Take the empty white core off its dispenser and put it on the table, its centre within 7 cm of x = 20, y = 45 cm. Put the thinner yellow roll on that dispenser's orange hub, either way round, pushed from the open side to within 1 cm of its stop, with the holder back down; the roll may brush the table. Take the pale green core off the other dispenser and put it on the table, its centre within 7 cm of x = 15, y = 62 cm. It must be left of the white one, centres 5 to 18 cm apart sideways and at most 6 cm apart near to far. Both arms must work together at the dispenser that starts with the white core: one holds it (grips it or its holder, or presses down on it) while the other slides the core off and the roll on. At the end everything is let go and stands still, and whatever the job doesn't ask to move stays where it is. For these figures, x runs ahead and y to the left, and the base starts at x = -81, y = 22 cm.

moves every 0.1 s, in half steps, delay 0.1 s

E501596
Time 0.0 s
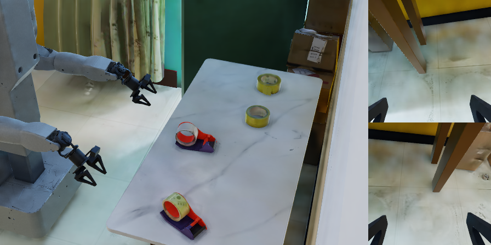C538 R418879633571562468469486406089e277846687 L463879774576563487471516406089e316846809 E500540

R495506504 L499502504 E500594
R495506504 L499502504 E500554
R497506503 L499502504 E500507
R497506503
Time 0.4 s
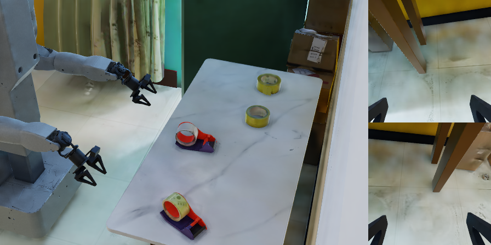C538 R418879633571562468469486406089e277846687 L463879774576563487471516406089e316846809 E500554

R497504503
R497474509500486500500 L496488480498516501460
R497444518502472499500 L493476458497534503460
R495422510499466498500 L494468456497540503460
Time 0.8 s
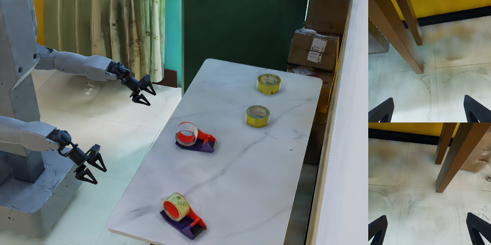C538 R419874638575562477479489403089e275845683 L461879768573564476459513409056e318846813 E500554

R492422501497468499500 L501464470500536500466
R492450501497478499500 L505472482499522498482
R494450506499476498500 L505472475499526498494
R495444518502468499500 L496470455496534501500
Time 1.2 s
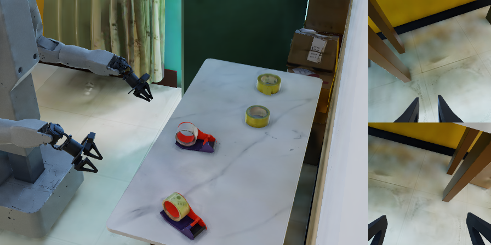C538 R418862638579561491497490401089e270842668 L460874763566564462442511419021e324843824 E500554

R495456512500476500500 L498476467498526501500
R496454493496480499500 L508470480499522498500
R497448505499470498500 L502468468498532501500
R498438520501460497500 L497464451496542501500
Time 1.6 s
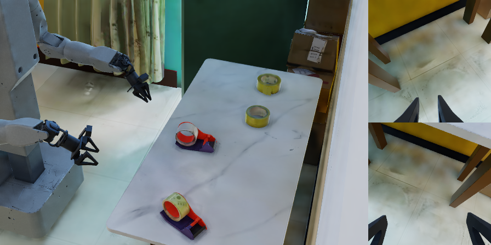C538 R416854643578561510519493402089e268837656 L458869753554565446425508434021e332840831 E500554

R499434503499462496500 L505458456496540499500
R499438498499464496500 L506462460497538499500
R499442504499464498500e511446410 L506460460497538499500
R498448507499464498500e515446415 L502462453496540501500
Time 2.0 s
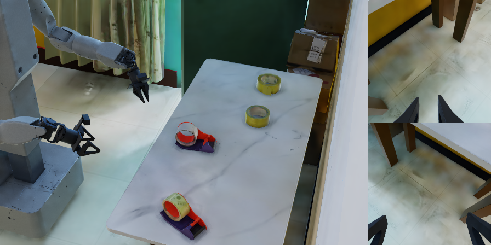C538 R416842645575559529541493409089e269830641 L457863745538563432411505455021e343836837 E500554

R499452503499462498500 L504460453496540501500
R499452498499464498500 L505458452497540499500
R501450497499464496500 L507454449497538499500
R501450504501464496500 L506452446497538499500
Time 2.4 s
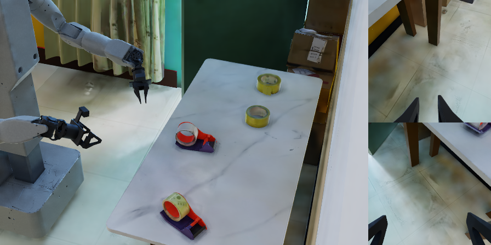C538 R414833648565557550564494423089e272821628 L454857734515562423401502483021e357830837 E500554

R501454504501464497500 L505452444498538501500
R503452501501464497500 L504450440500538500500
R504450501501464496500 L506448439499534498500
R504448501501464496500 L504446434501532497500
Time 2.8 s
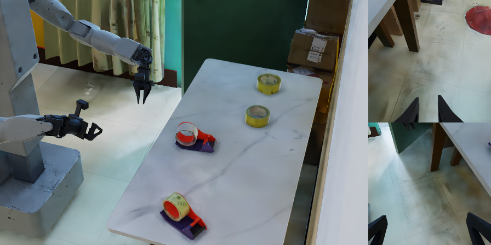C538 R413824651548555569584494446089e281813620 L453849722490562422401501513021e372824830 E500554

R503450503501464496500 L499450433502530499500
R506466498499480496500 L499450433503526497500
R508482493 L499450433505524496500
R503500497 L497452434507520496500
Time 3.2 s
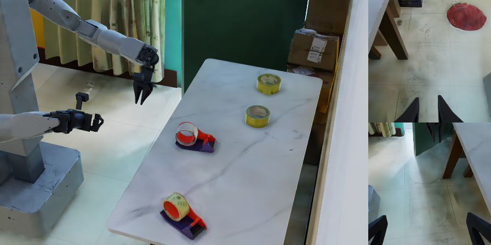C538 R414816652537554576592492461089e288810617 L451842711477564427405500530021e382819822 E500554

R498506501 L499450433509516495500
R500506500 L497450434511510494500
L497452434513506494500
L496452434515504493500
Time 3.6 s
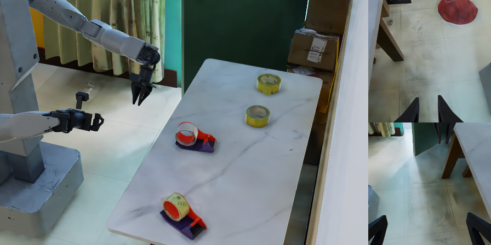C538 R414817652537554576592492460089e288810616 L450833698472571435408500540021e391813810 E500554

L493454433515502493500
L494454437515500493500
L495460447511500494500
L497468459509502495500
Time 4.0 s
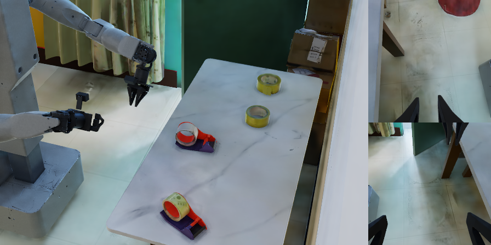C538 R414817652537554575591492460089e288810616 L448826687475578442408500540021e396808802 E500554

L499480477505500496500e521474487
L501488483506500498500e518474492
L504486486506498498500
L505484484505498496500
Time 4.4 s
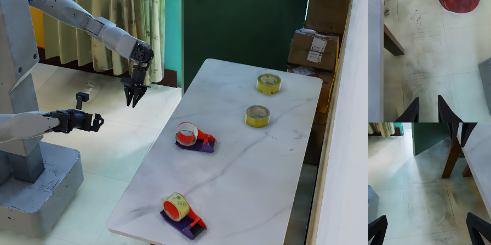C538 R414817652537554575591492460089e288810616 L448824682476581447409500540021e400803797 E500554

L500484481503500497500
L496488482504502499500
L498492486
L500490487504500499500
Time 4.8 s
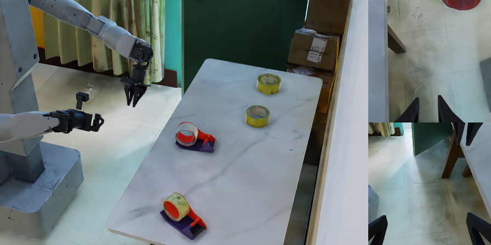C538 R414817652537554575591492460089e288810616 L448821679477582448409500541021e402801795 E500554

L500490487506498498500e513480494
L499492490e512482498
L501492496
L504496501
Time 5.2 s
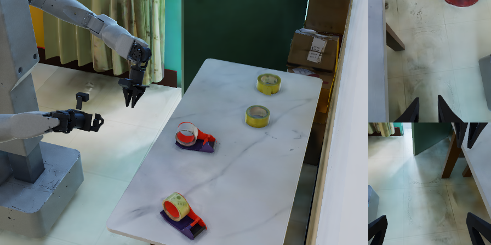C538 R414817652537554575591492460089e288810616 L447820677478584451409500541021e403798794 E500554

hold
L504498501
hold
B505499498
B510498496
B515497495
B518497494
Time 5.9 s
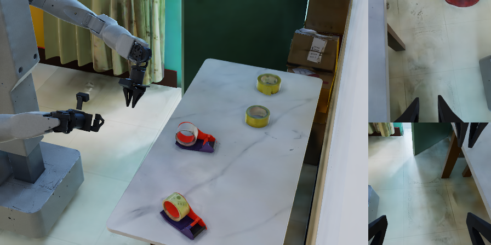C538 R415817651538554575591492460089e289810616 L448820676478584451409500541021e405798793 E500554

B519496494
B519496494
B519496494
B520496495
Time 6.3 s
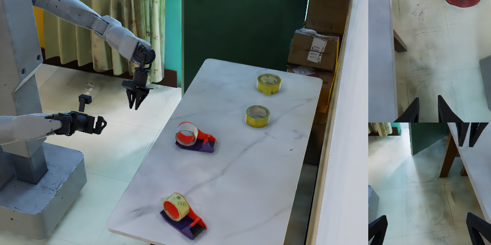C538 R418817648538554575591492459089e291810614 L451820672478584451409500542021e409798790 E500554

B520496495
B520496494
B520496494
B520496494
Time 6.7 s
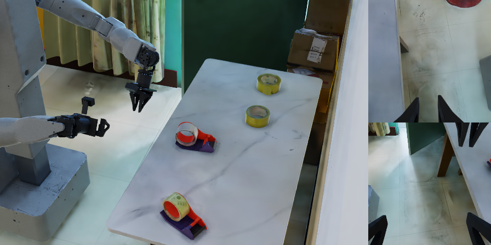C538 R421817644539554574590492458089e294810612 L455820668477584451410500543021e414798786 E500554

B520496494
B520496495
B520496495
B519496494
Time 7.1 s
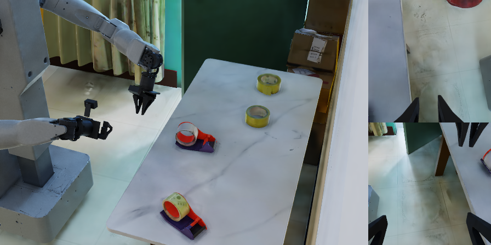C538 R425817640540554574590492457089e297810610 L459820664476584452410500544021e420798782 E500554

B519496494
B519495494
B520495494
B520496495
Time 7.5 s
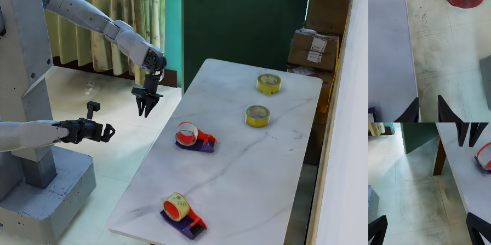C538 R427817636541554573589492456089e300810608 L462820660476584452411500545021e424798779 E500554

B520496495
B520496494
B520496494
B520496494
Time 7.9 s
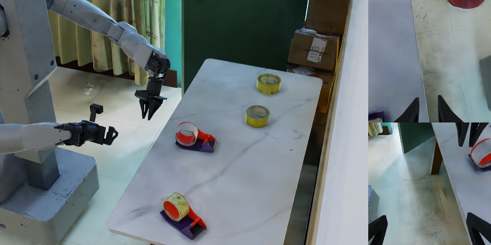C538 R431817632542554573589492455089e303810605 L465820655475584452411500546021e429798774 E500554

B520496494
B520496495
B520496495
B520496494
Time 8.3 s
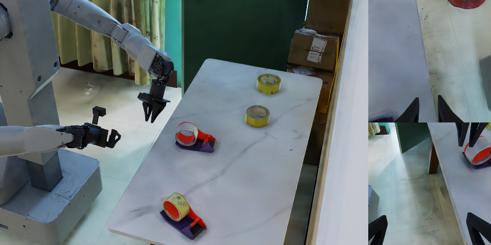C538 R434817628543554572588492454089e306810603 L469820651475584453412500547021e434798771 E500554

B519496494
B519496494
B519496494
B520496494
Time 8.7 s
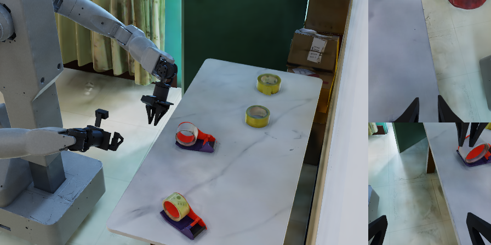C538 R437817624544554572588492452089e308810600 L472820647474584453412500548021e439798767 E500554

B520496495
B520496495
B520496494
B520496494
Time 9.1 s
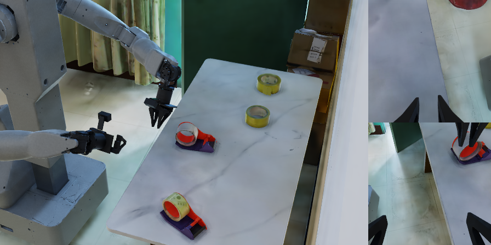C538 R440817621544554571587492452089e311810598 L475820643474584453413500549021e443798763 E500554

B520496494
B520496494
B520496494
B520496495
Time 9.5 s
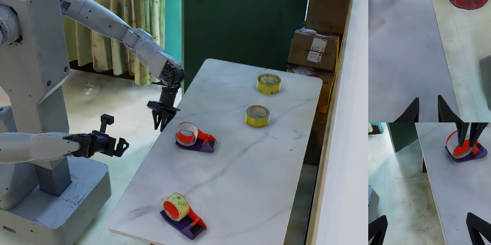C538 R443817617545554571587492451089e313810596 L478820638473584454414500550021e448798759 E500554

B520496495
B520496494
B520496494
B519496494
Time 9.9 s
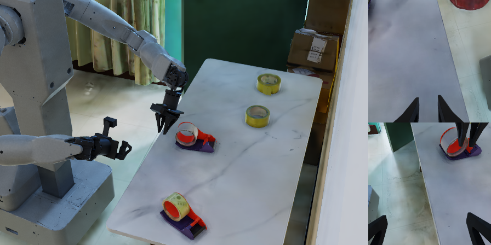C538 R446817612546554570586492449089e316810593 L482820633472584454414500551021e453798755 E500554

B519496494
B519496495
B520496495
B520496494
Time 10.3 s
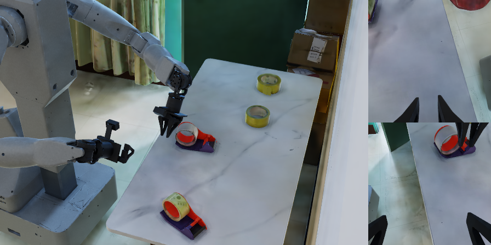C538 R449817608547554570585492448089e319810590 L485820629472584454415500552021e457798750 E500554

B520496494
B520496494
B520496494
B520496495
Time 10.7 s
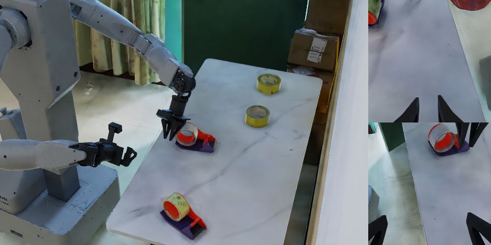C538 R451817604548554569585492447089e321810588 L488820624471584455415500553021e462798746 E500554

B520496495
B520496494
B520496494
B520496494
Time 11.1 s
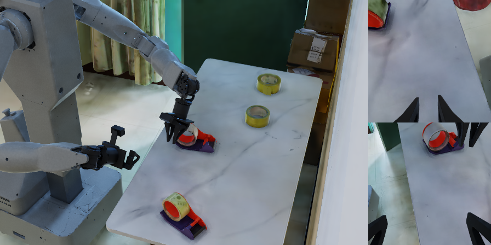C538 R454817601549554569584492447089e324810586 L490820621471584455416500554021e466798743 E500554

B520496494
B520496495
B520496495
B520496494
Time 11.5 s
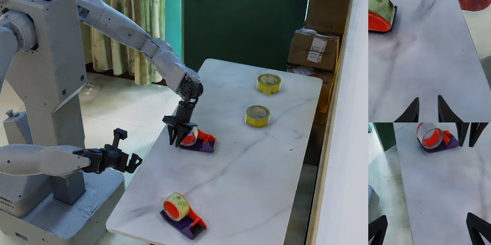C538 R457817597549554568584492446089e326810583 L493820616470584455417500555021e470798738 E500554

B520496494
B520496494
B519496494
B519496494
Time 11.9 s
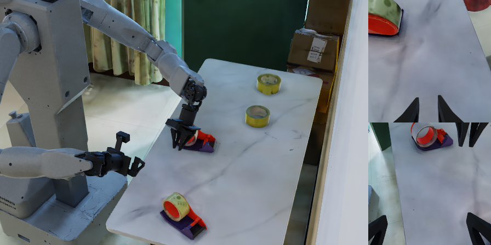C538 R460817592550554567583492444089e329810580 L497820611470584456417500556021e475798733 E500554

B519496495
B520496495
B520496494
B520496494
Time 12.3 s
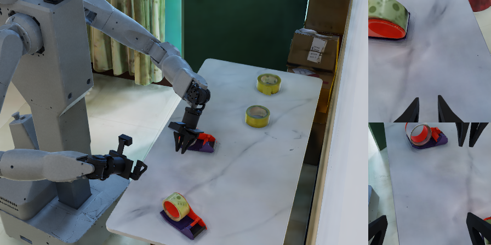C538 R462817588551554567582492444089e331810578 L499820607469584456418500557021e478798730 E500554

B520496494
B520496494
B520496494
B520496495
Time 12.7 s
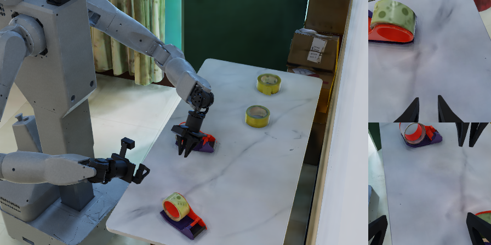C538 R464817584552554566582492443089e334810575 L502820602469584456419500558021e483798725 E500554

B520496495
B520496494
B520496494
B520496494
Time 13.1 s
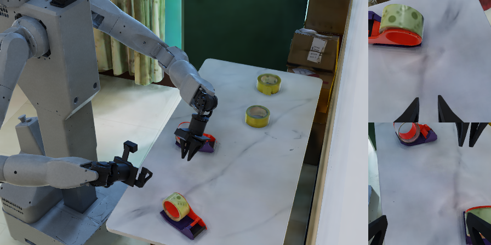C538 R467817580553554566581492442089e336810572 L505820597468584457419500559021e487798721 E500554

B520496494
B520496495
B520496495
B520496494
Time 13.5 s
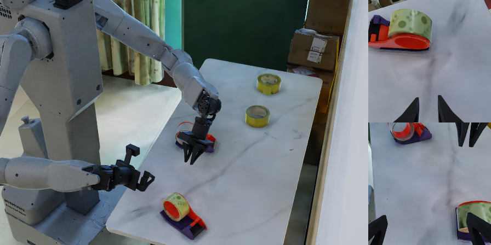C538 R469817575553554565580492441089e338810570 L507820593468584457420500560021e491798716 E500554

B520496494
B520496494
B520496494
B520496495
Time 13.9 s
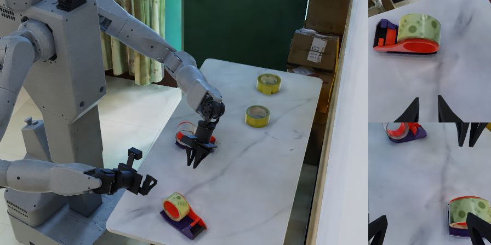C538 R472817570554554564579492440089e341810566 L510820587467584457421500561021e496798711 E500554

B520496495
B520496494
B520496494
B520496494
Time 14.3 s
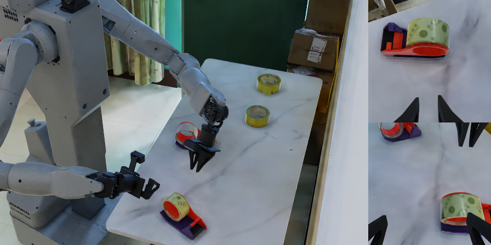C538 R474817566555554564579492439089e343810564 L513820582467584458422500562021e500798706 E500554

B520496494
B520496495
B519496495
B519497494
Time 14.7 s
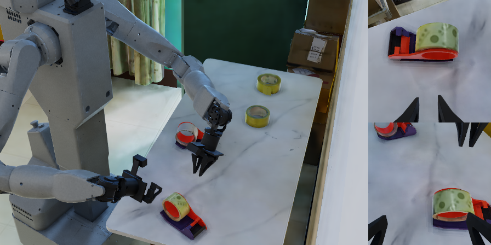C538 R477817562556554563578492438089e345810561 L515820577466584458422500563021e503798701 E500554

B519497494
B520497494
B520496494
B520496494
